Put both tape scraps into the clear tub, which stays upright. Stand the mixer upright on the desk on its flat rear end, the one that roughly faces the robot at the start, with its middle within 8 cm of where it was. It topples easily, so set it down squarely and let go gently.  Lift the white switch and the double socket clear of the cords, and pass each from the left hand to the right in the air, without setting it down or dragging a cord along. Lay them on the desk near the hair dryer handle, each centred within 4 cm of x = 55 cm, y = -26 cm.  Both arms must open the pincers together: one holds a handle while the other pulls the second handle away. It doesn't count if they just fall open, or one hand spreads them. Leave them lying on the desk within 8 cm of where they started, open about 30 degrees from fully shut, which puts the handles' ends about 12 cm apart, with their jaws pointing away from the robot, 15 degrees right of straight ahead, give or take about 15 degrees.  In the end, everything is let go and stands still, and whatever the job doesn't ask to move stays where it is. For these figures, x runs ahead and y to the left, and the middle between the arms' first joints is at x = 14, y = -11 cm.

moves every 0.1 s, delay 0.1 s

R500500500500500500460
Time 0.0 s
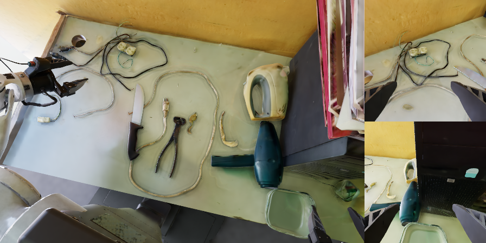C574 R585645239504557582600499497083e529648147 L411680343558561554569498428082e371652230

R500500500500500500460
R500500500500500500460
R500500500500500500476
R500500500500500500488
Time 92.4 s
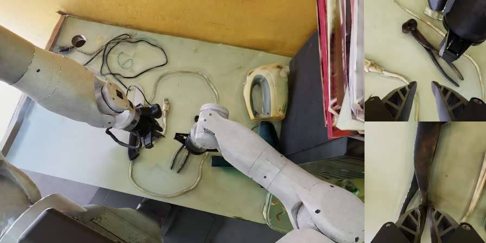C574 R505710280480598491595517474007e570621235 L482691291548588492532474409023e414565301

L500507478497484503500
L500507479497483504500
L502506478497484503500
L502506479497484503500
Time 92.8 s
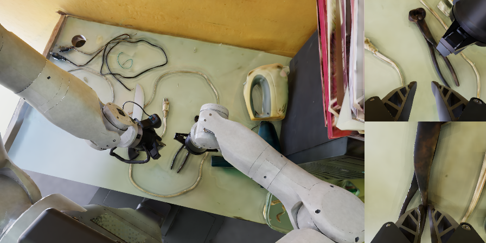C574 R505710280480598491595517474007e570621235 L482694284544590501556473422023e416570304

L502506479497484503500
L504506479498484503500
L504506479498483503500
L505505479497483502500
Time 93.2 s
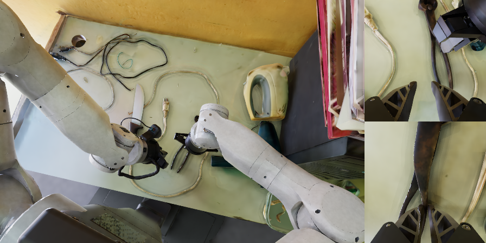C574 R505710280480598491595517474007e570621235 L483697277538592510576475440023e423577307

L505505481497485502500
L505504484498488502500
L505503488499490501500e502529506
L503501493499495500500e493525506
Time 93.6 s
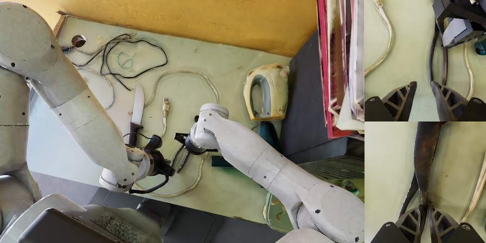C574 R505710280480598491595517474007e570621235 L485698271533593515587476458023e429586309

L502502494498495501500
L503501495499494501500
L504501494499495500500
L503502494499495500500e497521502
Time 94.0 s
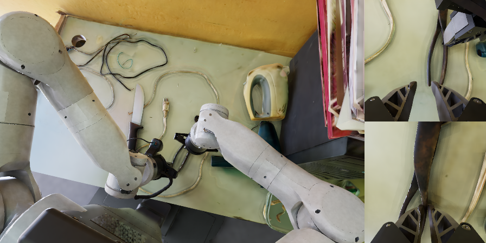C574 R505710280480598491595517474007e570621235 L486699268531594516591476466023e429594311

L502502495500495501500e496524502
L502502494499495501500
L503501496499496500500
L501500498
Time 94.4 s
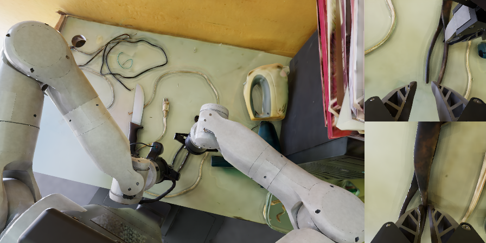C574 R505710280480598491595517474007e570621235 L486700266528594518593477472023e429600311

Le497506500
Le497506500
hold
hold
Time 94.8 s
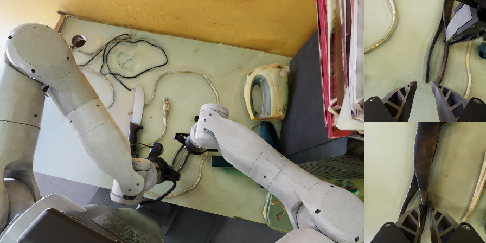C574 R505710280480598491595517474007e570621235 L487700266528594518594477473023e429602311

hold
L506509503e505506499
L516527509500499500500e513516498
L516533512e514519497
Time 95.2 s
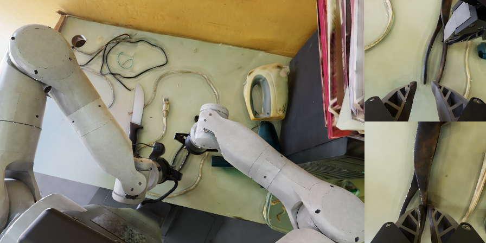C574 R505710280480598491595517474007e570621235 L489703267529594518593477473023e430603311

L506519508e507510498
L500505502
hold
hold
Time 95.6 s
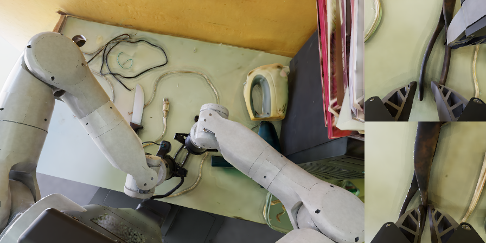C574 R505710280480598491595517474007e570621235 L492709269528594518594477474023e433607310

hold
L499501500500499500478
L499501500500499500478
L501501500500500500491
L502500499500500500495
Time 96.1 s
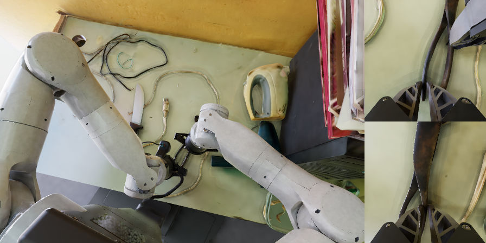C574 R505710280481598491595516474007e570621235 L491709269527594518594478475006e433607310

L502500499500500500495
L502500500500500499495
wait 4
L496500503500505499495
L491500507500509499495
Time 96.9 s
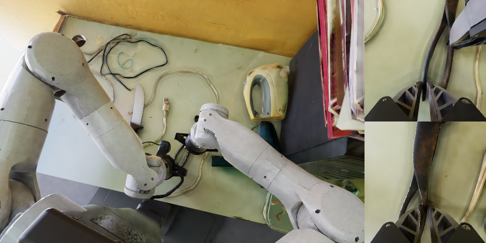C574 R505710280481598491595517474007e570621235 L491709269528594518594477473006e432606310

L484500513500512500495
L480500516500514501495
L479500519501514501495
L480500520501514501495
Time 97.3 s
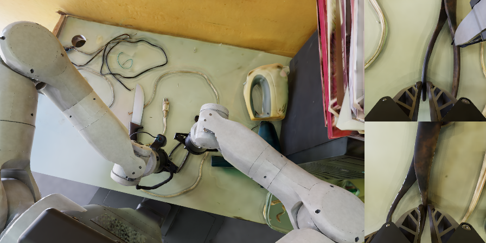C574 R505710281480598491595517474007e570621235 L486709274532594511586476456006e424600311

L488501513501508501495
L490501513501506500495
L489501515501509500495
L489500515501508501495
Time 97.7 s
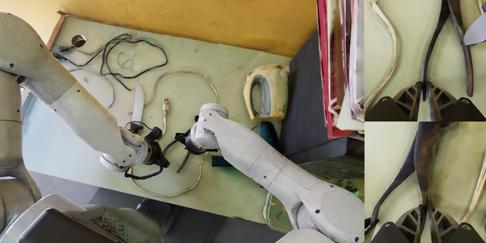C574 R505710281480598491595517474007e570621235 L481709279533594507578476443006e417594311

L494500510501504501495
L495501509500503500495
L495501510500504500495e490497498
L495500510501504500495
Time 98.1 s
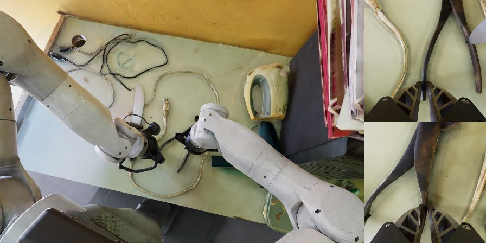C574 R505710281480598491595517474007e570621235 L478709282533594503573476436006e414590310

L496500509501503500495
L496500508501503500495
L497500508501503500495
L497500508501502501495
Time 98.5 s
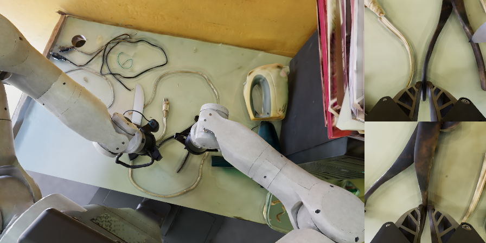C574 R505710281480598491595517474007e570621235 L477709284534594502569477432006e411589310

L497500507501502501495
L498500506
L499500504
L499500503
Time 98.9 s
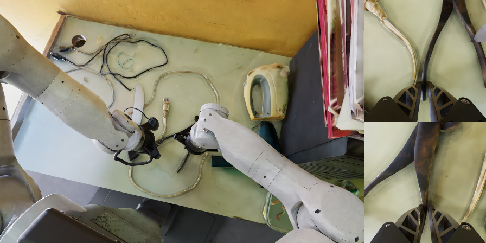C574 R505710281480598491595517474007e570621235 L476709285533594501567477430006e411588309

L499500503
L499500503
L500500503
L500500502
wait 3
R500500500500501500514 L500500501500500499514
R500500500500501500509 L500500501500500499511
R500500500500500500506 L501500499499500500507
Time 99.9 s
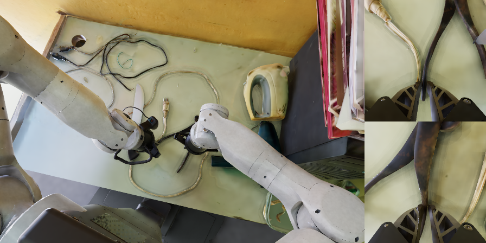C574 R505710280480598491595517474013e570621235 L476709287533594502568478430012e410588309

L500500498
L501500498
L500500498
hold
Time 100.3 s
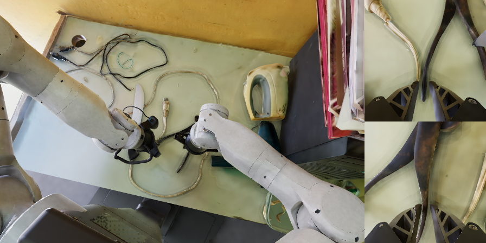C574 R505710280480598491595517474016e570621235 L476709287533594502568477430016e410588309

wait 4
L498493499e491498498
L494476499e471493493
L494462501e457490487
L496467501e465493487
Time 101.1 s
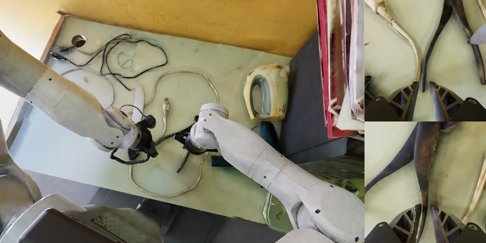C574 R505710280480598491595517474016e570621235 L473703286532595501568477430016e403587308

L500484500e485497494
L501496500
hold
hold
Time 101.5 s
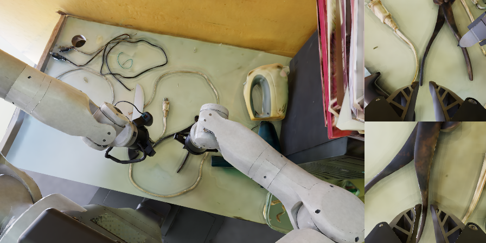C574 R505710280480598491595517474016e570621235 L473697286533594501568477430016e396585305

hold
R500488501e502496499
R500466501e505490497
R499459503e506488496
R499477504e503493498
R499494501
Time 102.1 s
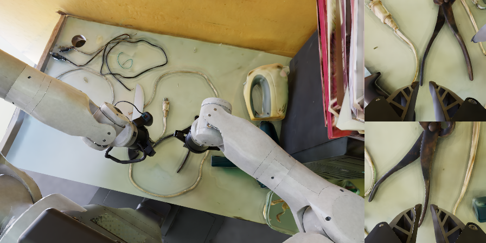C574 R505699280481598490595516474016e572618234 L473697286533594501568477430016e396585305

hold
hold
hold
hold
R500499501500501500540
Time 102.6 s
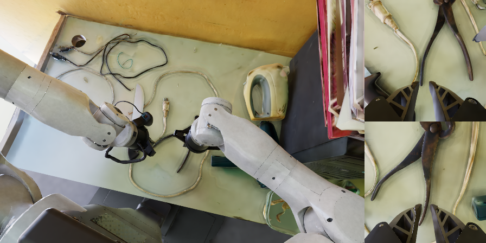C574 R505698280480598491595517474016e572618234 L473697286533594501568477430016e396585305

R500499501500501500540
R500500501500500500538
R500500500500500500519
R500500500500500500508
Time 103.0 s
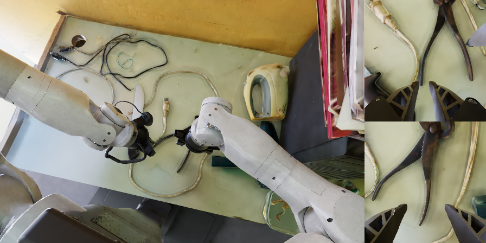C574 R505698280480598491595517473063e572618234 L473697286533594501568477430016e396585305

hold
hold
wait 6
R502499508502501499500e499501502
R508496528506502497500e496502506
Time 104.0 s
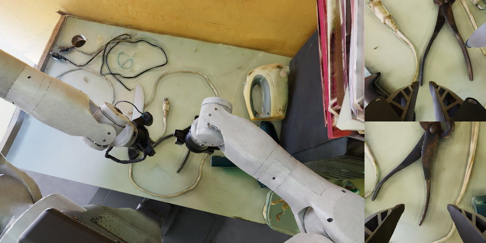C574 R505698281481598491595516473067e571618234 L473697286533594501568477430016e396585305

R515492554512505494500e491505512
R522485576516509492500e487508516
R529477589519513491500e483511519
R537469594520518491500e480513520
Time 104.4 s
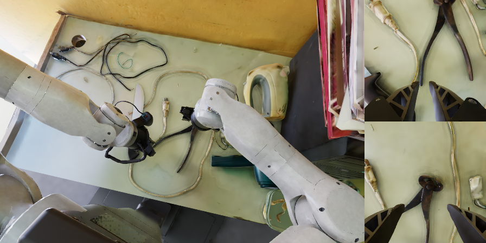C574 R513693306491599512594512468067e568620239 L473697286533594501568477430016e396585305

R545465589519521492500e477514521
R552467578516524493500e474514521
R557474561511527494500e472514520
R557486541506528496500e471514519
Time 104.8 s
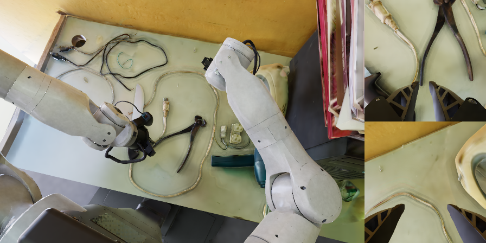C574 R534679342513592537581511443067e558625247 L473697286533594501568477430016e396585305

R552500522502527498500e472514515
R545514505498525500500e474513512
R534522494495521501500e476511510
R524526487493517501500e479509508
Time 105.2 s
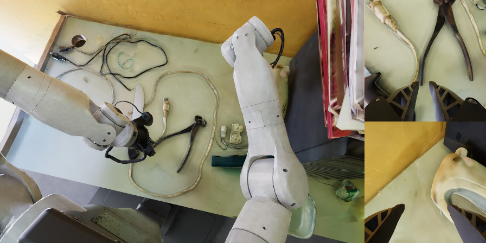C574 R556678350531590531556509417067e547630254 L473697286533594501568477430016e396585305

R514524486493512501500e484506506
R506517490496507501500e491504503
R501507496498503501500e496502501
R499503499
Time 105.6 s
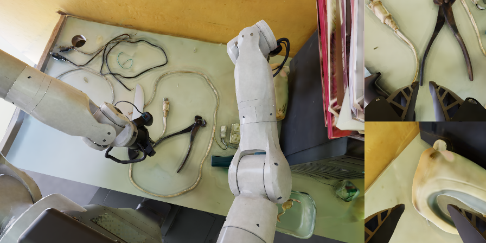C574 R561686346534592519543503410067e542632256 L473697286533594501568477430016e396585305

hold
hold
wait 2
R501504502e499500500
R504514506e496498503
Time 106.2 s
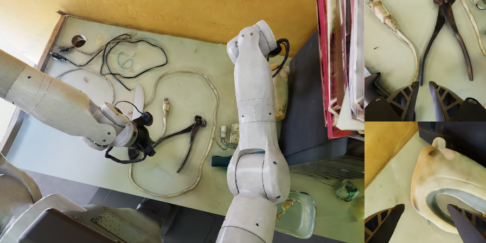C574 R561686346534592519542503409067e541632256 L473697286533594501568477430016e396585305

R508526508e492495507
R511532505e490494508
R512529501e491494507
R509519499e494496504
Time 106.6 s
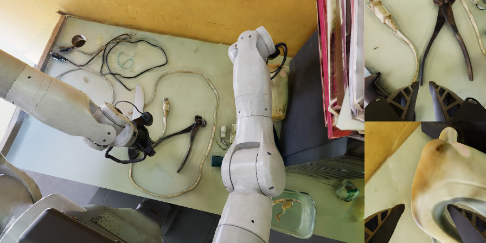C574 R564696349534592519542504410067e538630259 L473697286533594501568477430016e396585305

R505507499e498499501
hold
hold
hold
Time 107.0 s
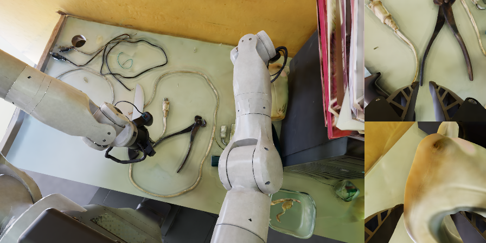C574 R566700348534592518542503409067e536629260 L473697286533594501568477430016e396585305

hold
R499500501501500500460
R500500500500500500460
R500501500500500500460
R500501499500500500460
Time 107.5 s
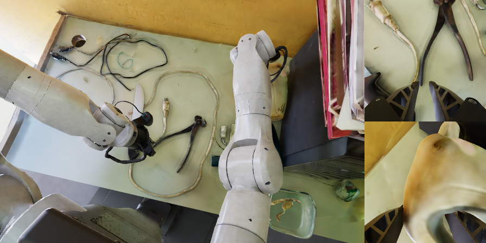C574 R566699349534592519542503409052e536629260 L473697286533594501568477430016e396585305

R500501499500500500460
R500501500500500500460
hold
hold
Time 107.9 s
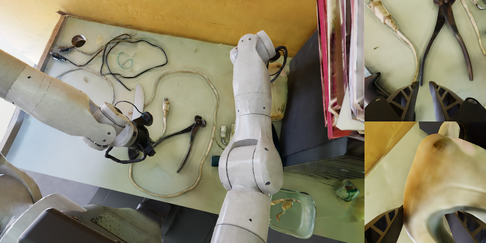C574 R566699349534592519542503410052e536629260 L473697286533594501568477430016e396585305

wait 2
R500495502503501498490
R499489504507503496490
R498489505506502496490
R498486507506501497490
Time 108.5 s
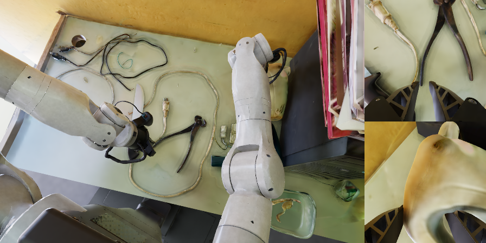C574 R566698349537590522540506408052e538632257 L473697286533594501568477430016e396585305

R499483508506502496490
R501481507506502495490
R501479508507502495490
R502479508507502495490
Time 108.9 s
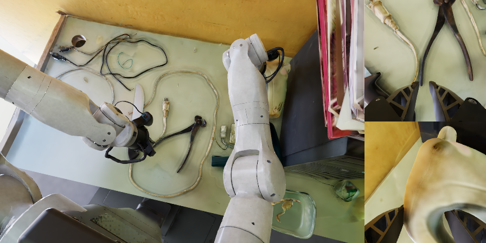C574 R565694351542586528537512408052e540635255 L473697286533594501568477430016e396585305

R502485506504501497490
R502485506505501498490
R503481506508503497490
R503478507509503497490
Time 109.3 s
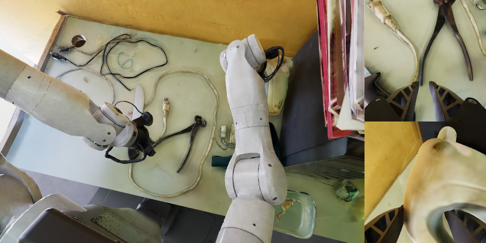C574 R566690353546583533535518408052e541636254 L473697286533594501568477430016e396585305

R502479507509502497490
R502478506511503497490
R502478506513504498490
R501481505512504499490
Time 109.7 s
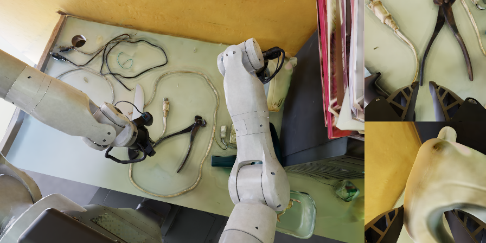C574 R566684354550576541531529409052e543639250 L473697286533594501568477430016e396585305

R501480503512503498490
R500478503513503497490
R500478503513502497490
R499479501514502498490e511506486
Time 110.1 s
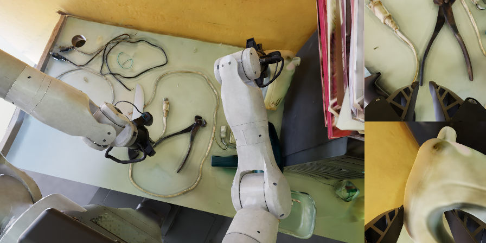C574 R566679355554568550527543414052e546643246 L473697286533594501568477430016e396585305

R500478499516502497490e511508483
R498482499512501497490
R496483498513501497490
R498480496518501497490
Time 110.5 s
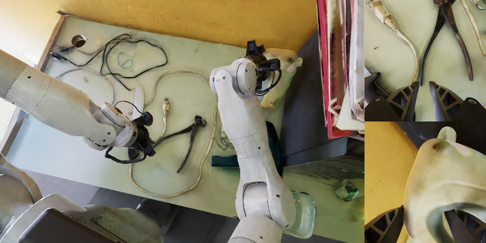C574 R566674354558556559525557422052e548647239 L473697286533594501568477430016e396585305

R497482493519500496490
R496483491519500496490
R497487496512500498490
R497488495511499498490
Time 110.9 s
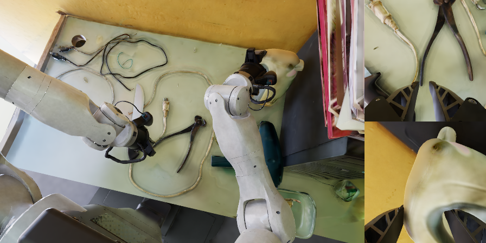C574 R565670350560539570526573437052e550653230 L473697286533594501568477430016e396585305

R497483493517499497490
R498487494512499497490
R498490494510498498490
R498484494515498497490
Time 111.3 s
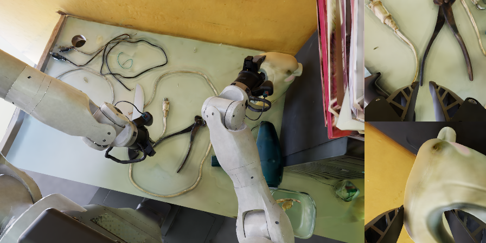C574 R564669347560526575529581449052e550656223 L473697286533594501568477430016e396585305

R498487493513499498490
R498490494512498498490
R499487495513498498490
R500490494511499498490
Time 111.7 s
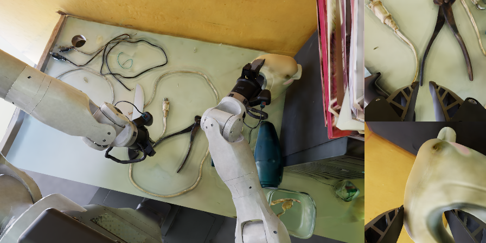C574 R563667344558512580531588464052e549659217 L473697286533594501568477430016e396585305

R499490495510498499490e488510487
R500490496509498499490e486511488
R501492495509499499490
R500491496509499499490
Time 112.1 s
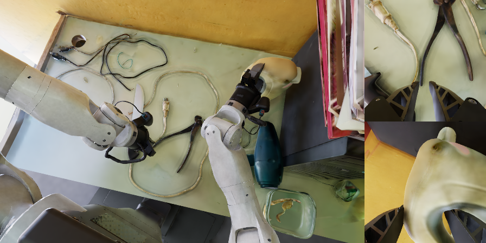C574 R562667342556503583533591475052e545663212 L473697286533594501568477430016e396585305

R501491497508499499490
R500491498507499498490e487507494
R501490498507500499490e485508495
R501491498505500500490
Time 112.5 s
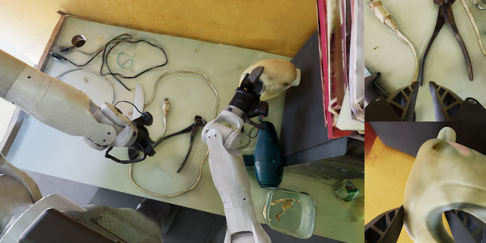C574 R562668340555495583534593483052e542665209 L473697286533594501568477430016e396585305

R502491499505500499490
R500489500506499498490
R501490499506499499490
R501491499505500499490e488505497
